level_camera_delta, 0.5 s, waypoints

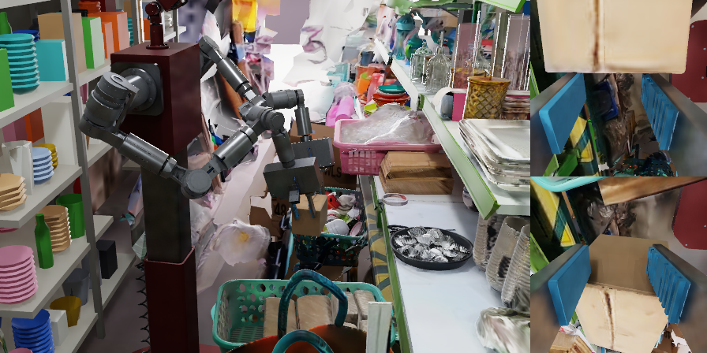R 111 692 1592, 29 94 16, -94 24 26, 41. L 152 693 1740, 16 94 -29, -93 24 26, 41. Base. Camera 792, 0 34 94, 100 0 0

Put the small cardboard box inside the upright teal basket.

R500500500500500500499 L500500500500500500499 B483483496
